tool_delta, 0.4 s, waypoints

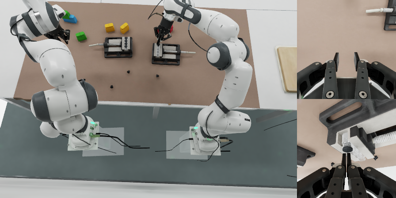R 76 1088 749, -34 80 -49, 83 0 -56, 4. L -478 933 642, 0 100 0, 100 0 4, 35. Camera 1177, 1 95 31, 100 -1 0

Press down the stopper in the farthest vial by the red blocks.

R508499510500499501501 L500500500500500500499
